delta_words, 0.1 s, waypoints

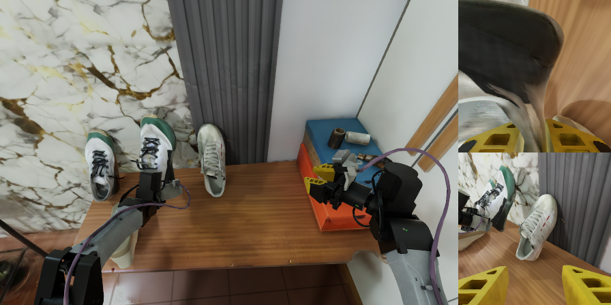R 211 484 378, -72 17 67, 68 1 73, 41. L -290 726 507, -22 65 73, 26 76 -60, 15. Camera 872, -1 72 69, 100 2 0

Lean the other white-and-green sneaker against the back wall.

R right 0 tipaway 0 open 1 L right 2 down 20 away 21 tipright 1 close 15
